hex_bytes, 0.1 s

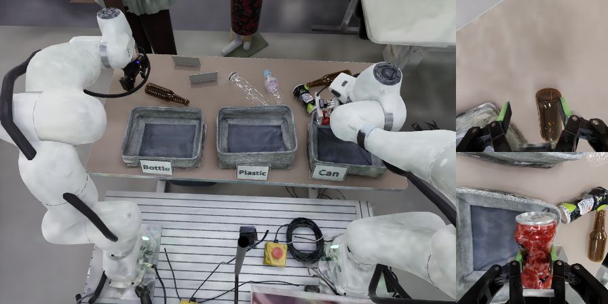R 377 901 585, -3 96 26, -13 -26 96, 40. L -361 972 785, 0 100 0, 42 0 91, 75. Camera 1046, 0 90 44, 100 0 0

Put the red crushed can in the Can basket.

7107F48397D87DF8ADC01800800800800800800202
